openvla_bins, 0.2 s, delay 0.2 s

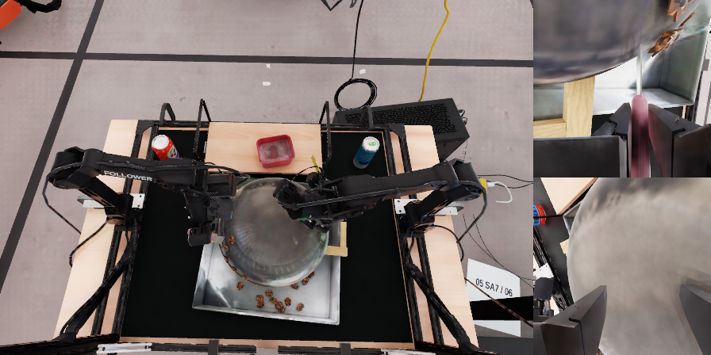R 59 80 861, -50 8 86, 73 57 37, 50. L -158 166 887, 13 83 55, 3 55 -84, 10. Camera 1026, -1 -41 -91

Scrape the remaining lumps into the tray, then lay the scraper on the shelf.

128 127 129 128 128 128 160 131 133 124 128 128 128 0
